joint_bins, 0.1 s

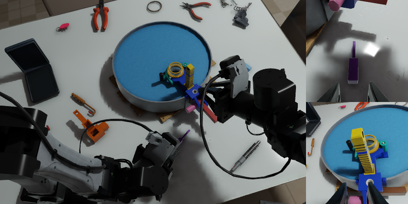R joints 37 72 25 22 -15 10, 263 -45 147, 54 74 -41, 71 -66 -25, 23. L joints -85 89 14 29 -42 -35, 137 34 35, 71 -46 -53, -54 -84 2, 30. Camera -88 -1 737, 46 12 -88, 13 -99 -7

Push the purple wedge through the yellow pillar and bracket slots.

128 128 128 128 128 128 58 130 132 129 133 129 130 82
